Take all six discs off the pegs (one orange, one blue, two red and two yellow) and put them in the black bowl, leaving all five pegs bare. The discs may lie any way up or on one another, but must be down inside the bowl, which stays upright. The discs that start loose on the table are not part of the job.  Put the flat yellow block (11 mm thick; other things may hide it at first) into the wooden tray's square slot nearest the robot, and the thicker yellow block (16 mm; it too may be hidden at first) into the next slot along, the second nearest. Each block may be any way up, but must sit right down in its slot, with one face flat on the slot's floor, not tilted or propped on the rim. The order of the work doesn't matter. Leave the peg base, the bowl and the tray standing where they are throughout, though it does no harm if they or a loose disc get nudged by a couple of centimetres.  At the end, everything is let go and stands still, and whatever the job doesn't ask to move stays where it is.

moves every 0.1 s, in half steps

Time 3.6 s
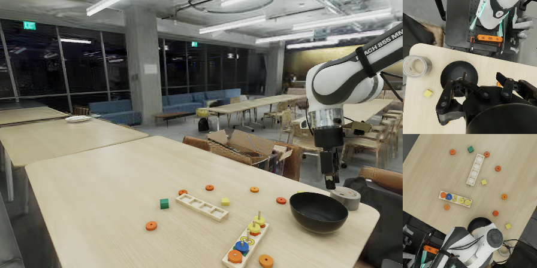C516 R591581390507595470440481423084e641469314

R479506494502506499468
R460512488503514501468
R437520482504528501471
R425526477507540502481
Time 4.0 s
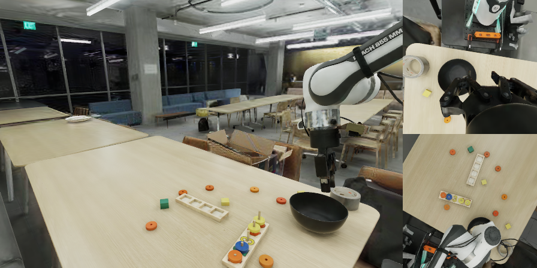C516 R586581389505596471434482427056e640469314

R421532474509548501491
R423532474511550501500
R425530473511552501500
R427530472511554501500
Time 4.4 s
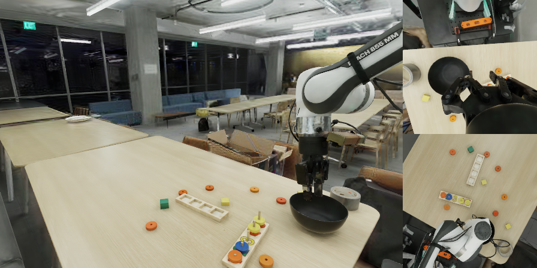C516 R573585387499597476419485444051e638469314

R426530470510554499500
R426530470510554499500
R426530470510554499500
R427530472510554499500
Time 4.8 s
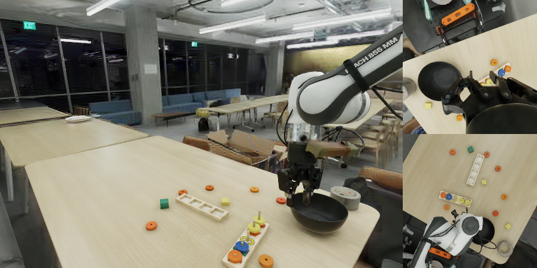C516 R562589384495598483407489466051e636469313

R430530473508554497500
R430530473508554497500
R428530474507554496500
R428532474507554496500
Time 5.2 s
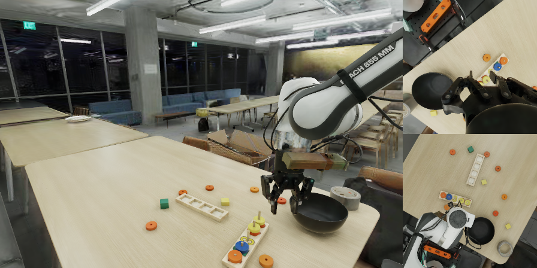C516 R551593380493599489401492491051e632469314

R428532474507554496500
R426532477506554494500
R425530479506554492500
R425528484506554492500
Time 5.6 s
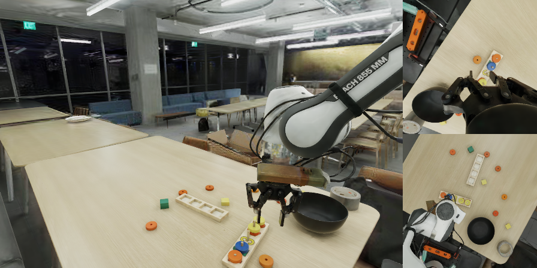C516 R540597376493600494402494518051e626469317

R423528486506554492500
R423530486505552490500
R445522494504538492500
R447522495504534492500
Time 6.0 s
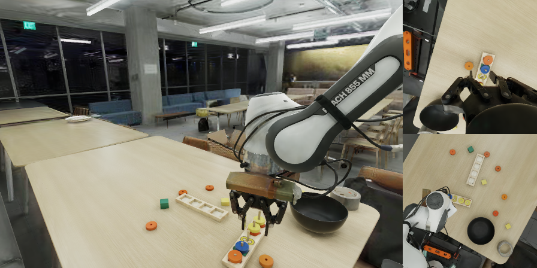C516 R531600373496600498408497540051e619471321

R453520497502532493500
R454520495502532493500
R465518495502524495500
R471518495502516495500
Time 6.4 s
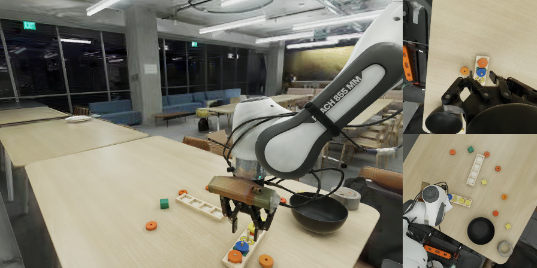C516 R525602373498600499415498552051e615472324

R478518497501512496500
R480518498501510496500
R480518498501508497500
R482518498501506497500
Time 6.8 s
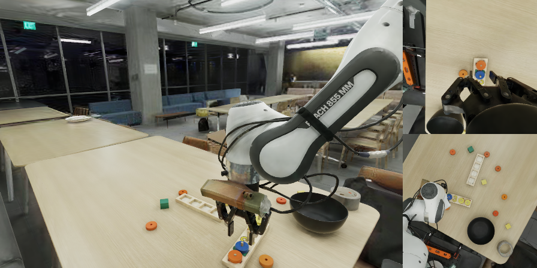C516 R522604372499600499417499556051e612473326

R482516496501506497500
R482516496501506497500
R485512499
R489510499
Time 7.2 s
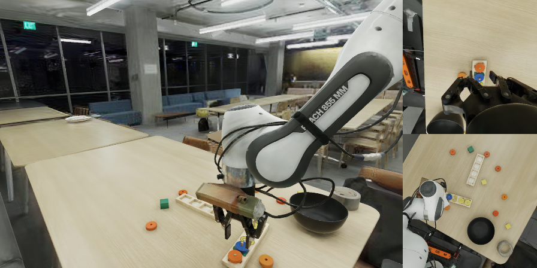C516 R520606371499600499418500557051e610474327

R494508502
R496506501
R498504501
R498504501
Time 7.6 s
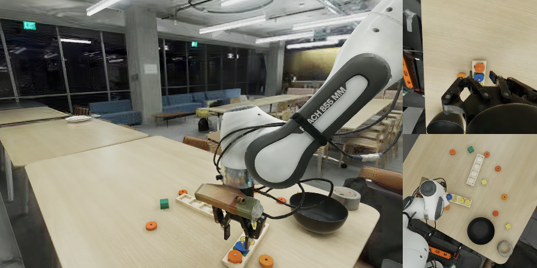C516 R520606371500600499418500558051e609474328

hold
hold
hold
hold
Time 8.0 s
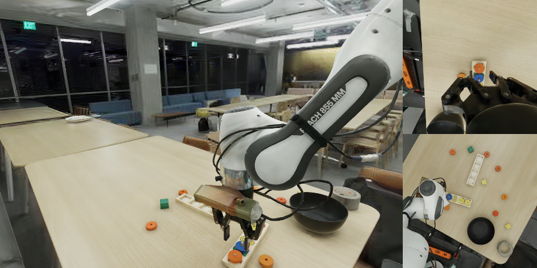C516 R519607371500600500418500558051e609474328

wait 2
R498512501
R493526498
R495538498
R497546499
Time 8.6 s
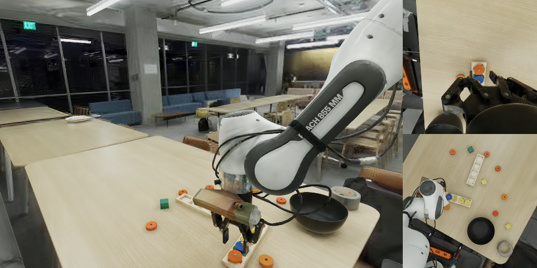C516 R519610371500600500418500558051e607475330

R500544500
R501540502
R503530501
R503520503
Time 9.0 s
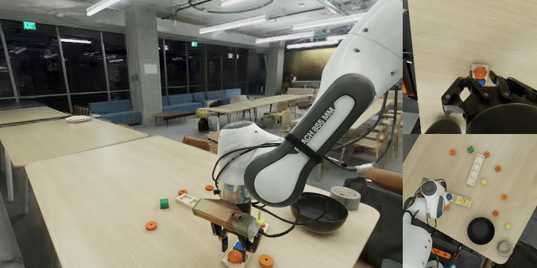C516 R518616371500600500418500558051e604477332

R503510503
R503504503
R503500503
R503500503
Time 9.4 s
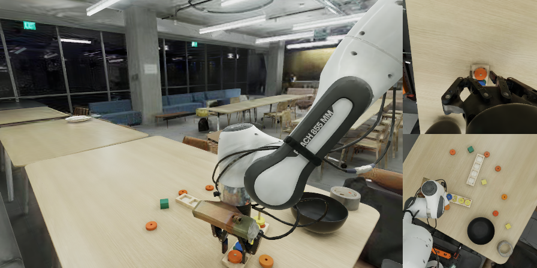C516 R518616371500600500418500558051e603477333

hold
hold
hold
hold
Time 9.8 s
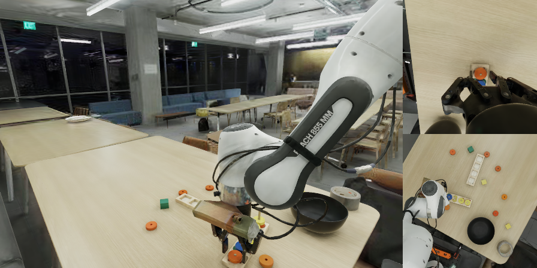C516 R519617371500600500419500558051e603477333

R502500499500500500465
R502500499500500500465
R502500499500500500468
R502500499500500500478
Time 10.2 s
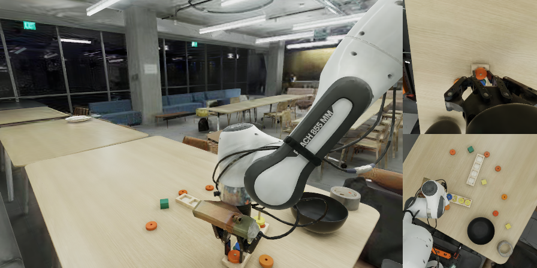C516 R518617371500600500419500558036e603477333

R504492494499500498481
R508486491497500497481
R509474490497500497480
R511462490
R513452489
R513446487496500495490
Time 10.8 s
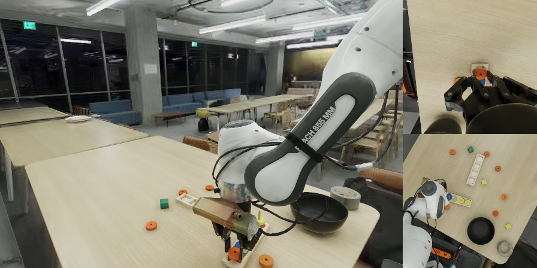C516 R519614372500600501419500558036e605477332

R512456485494500496490
R510468486494500496490
R508480487494498496490
R508486487492498496490
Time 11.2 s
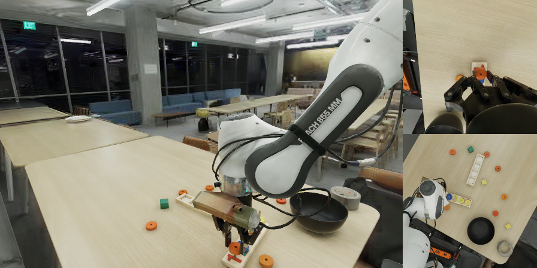C516 R519610372501600501419500558036e607475330

R508488487493498498490
R508488487493498498490
R505488490
R504490492
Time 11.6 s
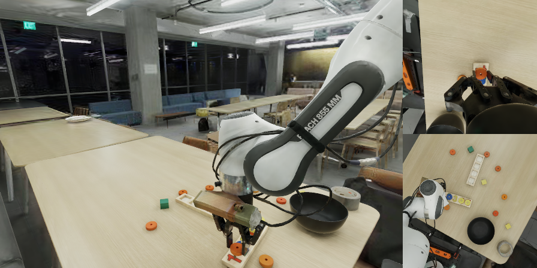C516 R520610370501600499419502558036e607475329

R501494497
hold
hold
R501502504
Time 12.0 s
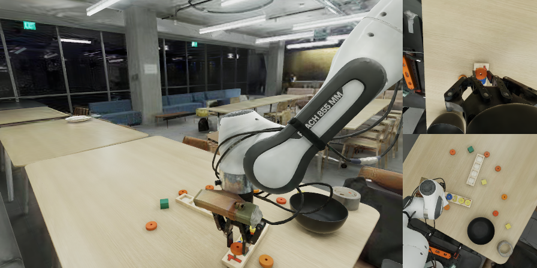C516 R520609369501600498418502558036e608475329

R501502504
hold
hold
hold
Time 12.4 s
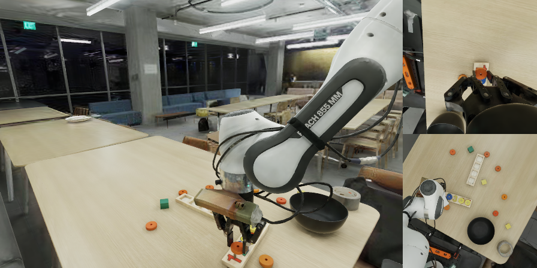C516 R520609370501600498418502558036e608475329

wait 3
R518494511
R538484523
R563476535
R581468544
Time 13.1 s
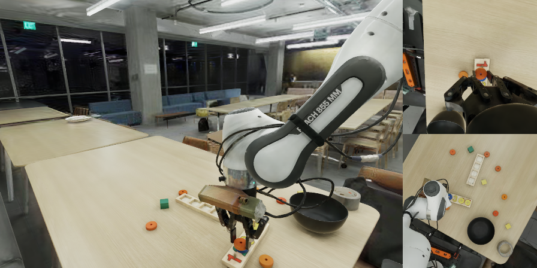C516 R524608374502600497418503558036e610474329

R591464545
R595466543
R597470541
R596476539
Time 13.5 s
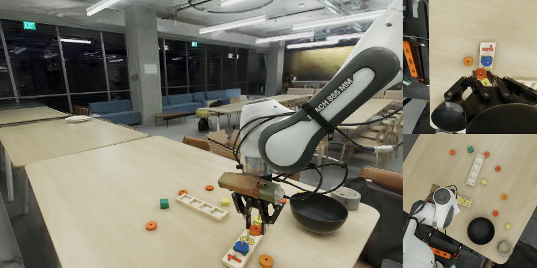C516 R536604382502600497418503558036e616472325

R596480539504500501490
R596482539
R594482540
R595482542
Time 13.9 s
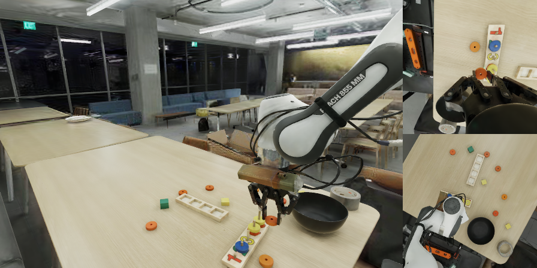C516 R549602389502600498419503558036e622470323

R595484542
R595484542
R595486542
R593488542503498503490
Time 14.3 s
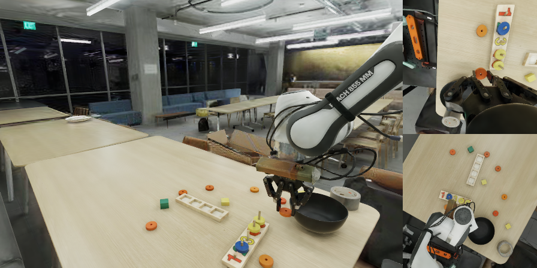C516 R562600396501600498419502558036e626470321

R593490542
R593496542
R591500543
R579502538
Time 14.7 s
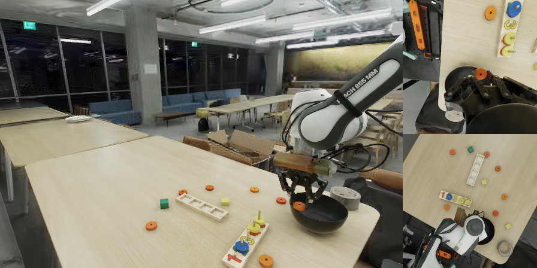C516 R575600403500600497419502558036e629469320

R575516540
R573532540506498500490
R565538537508498499490
R560550539508498499490
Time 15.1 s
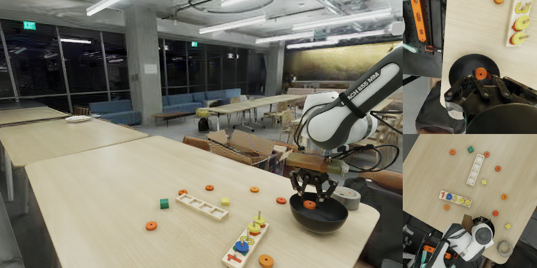C516 R585603408500600497419501558036e630470322

R551554537508498499490
R546554535506498500490
R538548531506498498490
R527536524506498498490
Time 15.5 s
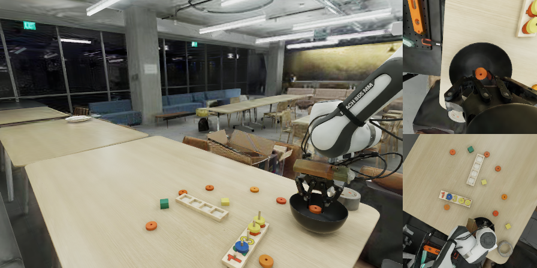C516 R591610411500600497419501558036e629470327

R518532521506498500490
R513528519506498500490
R510528518506498500490
R510528516506498500490
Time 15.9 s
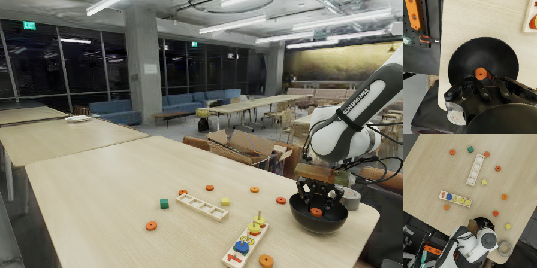C516 R592613412500600497419501558036e627471329

R510526516
R511526513
R511526513
R508520512
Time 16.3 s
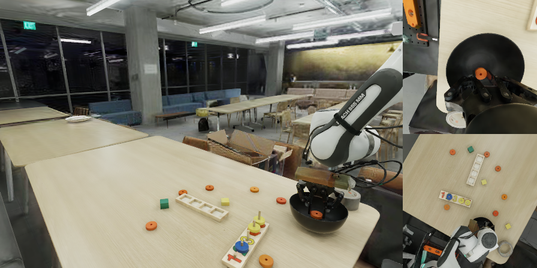C516 R593616413500600498418502558036e626472332

R508514510
R506510511
R504506511
R504506511
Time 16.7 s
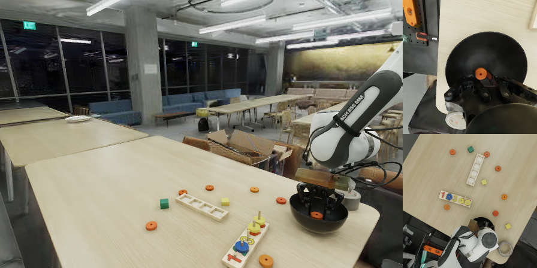C516 R594617413500600498418502557036e626472333

R503506509
R504506507
R503504501503500501514
R500502500502500499509
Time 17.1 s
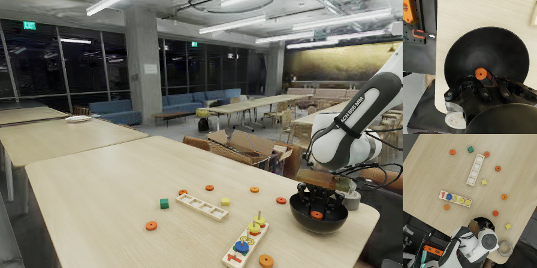C516 R594617414500600500418500558039e625472333

R497500499500500500509
hold
hold
hold
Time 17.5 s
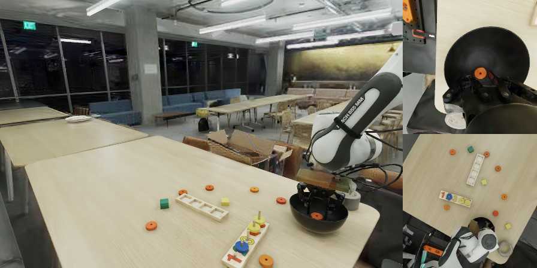C516 R594617414500600500418500558044e625472333

hold
hold
hold
hold
R490474495500502500507
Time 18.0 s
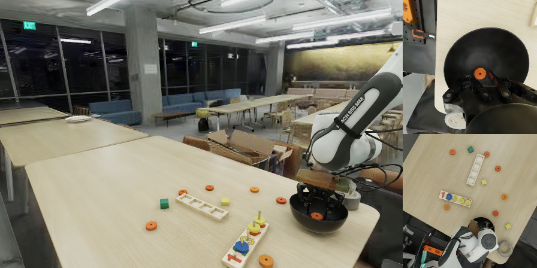C516 R594617414500600500418500557045e626472333

R480452490500502500507
R456418477500502500505
R439392464
R428396457
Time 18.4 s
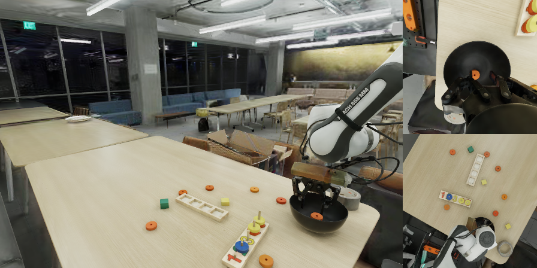C516 R589611413499600500418499557052e627471329

R425410454
R426440451
R426466451
R424482452498502494500
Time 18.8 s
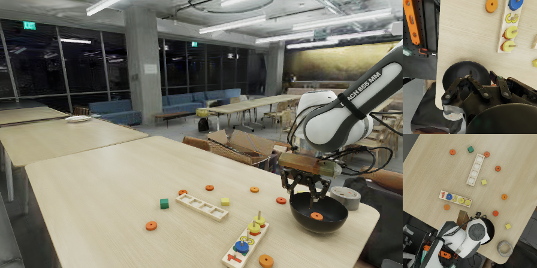C516 R574601405497600501418497557052e630469320

R422490453498502494500
R419494456498502494500
R417496456498504494500
R439498470496504495500
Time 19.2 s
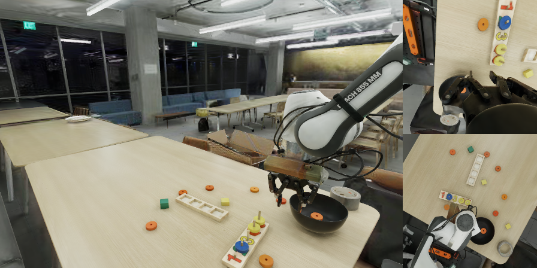C516 R562600398498600502417497556052e628469320

R438502473496504495500
R433504470496504495500
R422506463496504495500
R437506471496504495500
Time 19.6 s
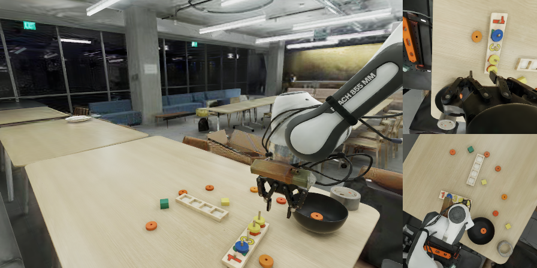C516 R552601393498600502418497556052e625470321

R433506470496504495500
R428506470496504495500
R418508465496504495500
R435506471496502495500
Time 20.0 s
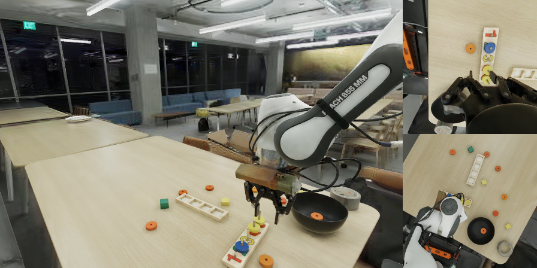C516 R542601388498600501418497557052e621471323

R437510471496502495500
R443510475496504495500
R443510475498504494500
R445508476498504494500
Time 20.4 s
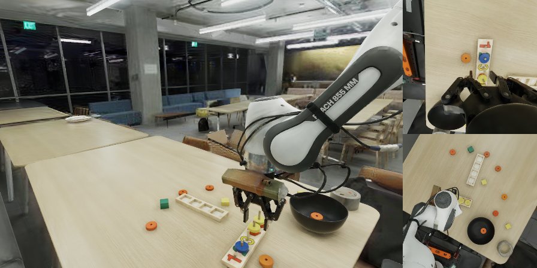C516 R534603383497600501418498557052e617472325

R458506483498502494500
R466510488498502494500
R474510492500502494500
R479512494500502494500
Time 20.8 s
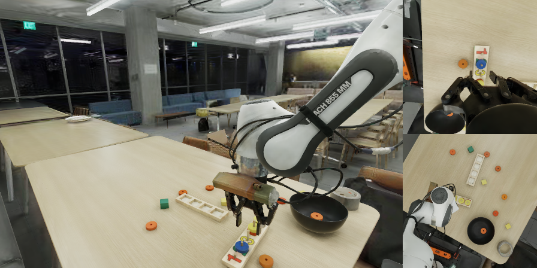C516 R529604381498600500418498557052e614473327

R479512494500502494500
R479512494
R479512494
R479512494
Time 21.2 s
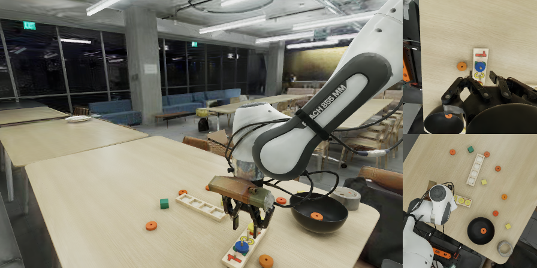C516 R527606380498600500418499557052e612473328

R484508497
R487506498
R490502501
R492502503
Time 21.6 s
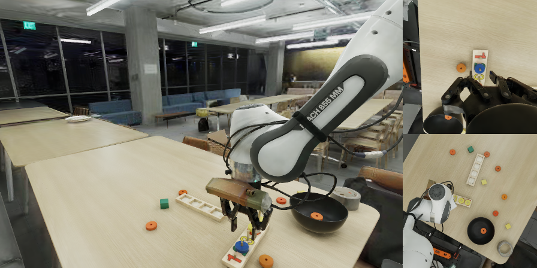C516 R526606379499600500418499557052e611474328

R492500503
R494502502
R496502499
hold
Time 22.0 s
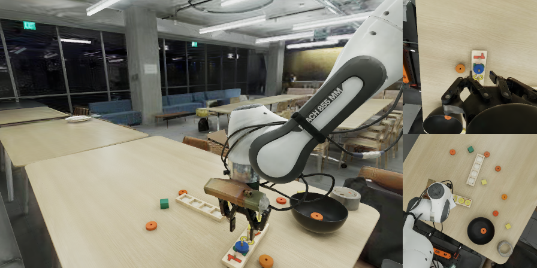C516 R524607379499600501418499557052e610474329

hold
R503498503
R503498503
R503498503
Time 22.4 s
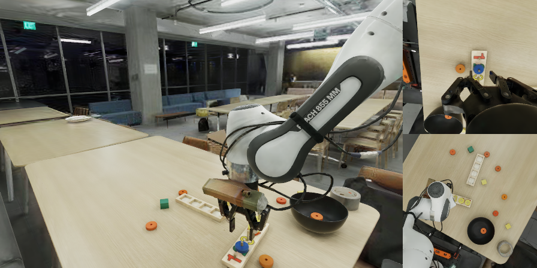C516 R524607379500600500418500558052e610474329

hold
hold
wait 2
R502514499
R501526502
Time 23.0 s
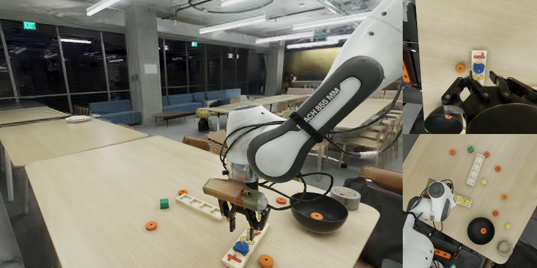C516 R525607379501600500418500558052e610474330

R501540502
R499548503
R495548504
R493544504
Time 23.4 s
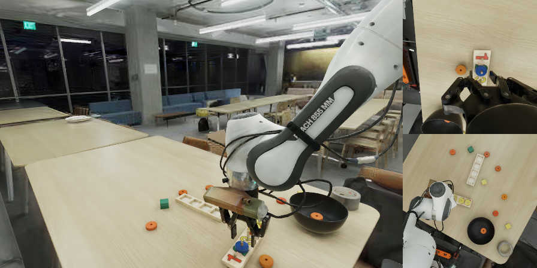C516 R526612379503600499418503557052e607476332

R493534504502502506500
R493526504502502506500
R494516506502502506500
R494510506504502505500
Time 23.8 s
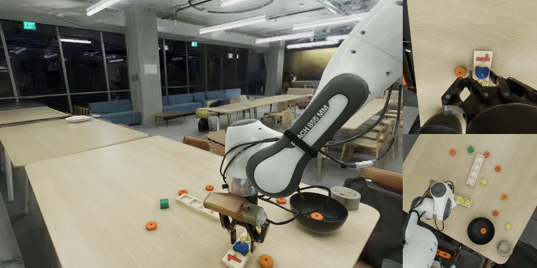C516 R525616379503600498418503557052e605477334

R494506506504502505500
R494504506504502505500
R494504506504502505500
R494504506504502505500
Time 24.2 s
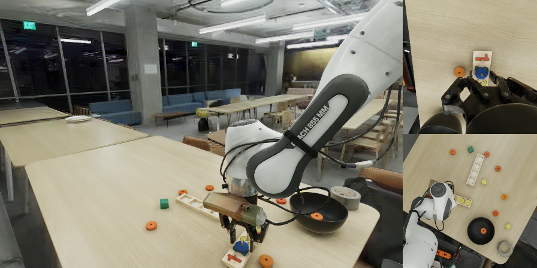C516 R525616379502600499418502558052e605477334

R497504503
R500506500
R501504497501500502465
R502502495501500502465
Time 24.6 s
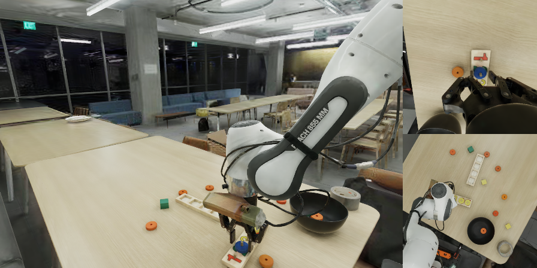C516 R525617380500600500419500558043e605477334

R502500495500498500468
R501498496500498500478
R506492492497500499481
R509484489497500497481
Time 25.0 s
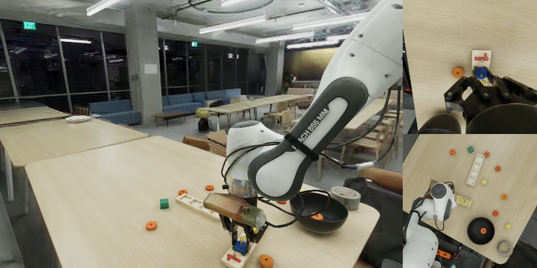C516 R524617380500600500419500558036e605477334

R510472486495500498481
R512458485494500496490
R512446485494500496490
R512438485494500496490
R511450488495498498490
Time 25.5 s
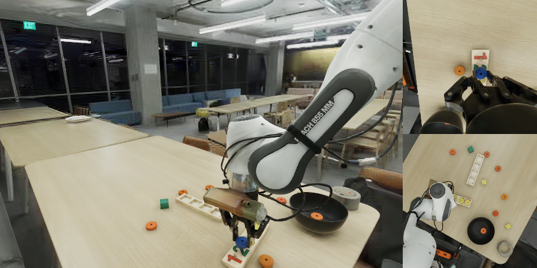C516 R525612380501600500419500559036e607476332

R509464489495498498490
R507478489495498498490
R509486489492498496490
R509488489492498496490
